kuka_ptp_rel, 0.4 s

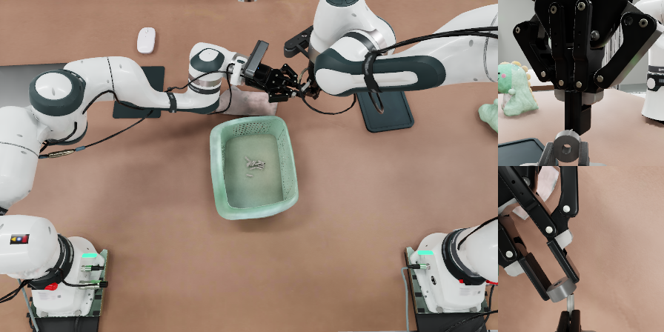R joints 18 13 21 -120 -7 132 7, 447 -173 168, 0 -1 -100, 59 -81 1, 5. L joints 2 93 -70 -74 -22 135 117, 468 -142 147, -40 -91 0, -91 40 0, 21. Camera -94 18 1035, 35 0 -94, -1 -100 -1

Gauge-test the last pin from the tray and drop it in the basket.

R: PTP_REL {A1 0.43, A2 0.91, A3 -0.05, A4 1.26, A5 -0.34, A6 -0.49, A7 0.48}
R: GRIP(0.4)
L: PTP_REL {A1 -0.11, A2 0.01, A3 -0.02, A4 0.15, A5 0.02, A6 -0.05, A7 -0.05}
L: GRIP(0.0)
